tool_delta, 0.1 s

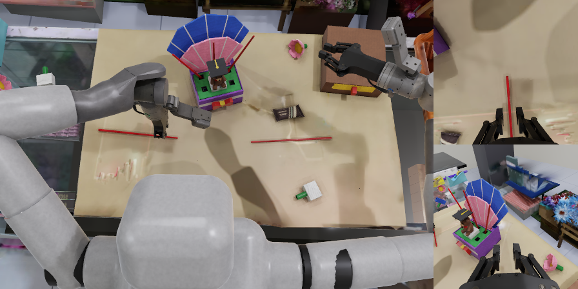R 253 783 484, -81 23 54, 57 9 82, 19. L -153 976 357, 0 100 0, -11 0 -99, 20. Camera 1040, -1 95 31, 100 1 0

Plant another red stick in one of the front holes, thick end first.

R500500500500500500501 L501501517499500500501
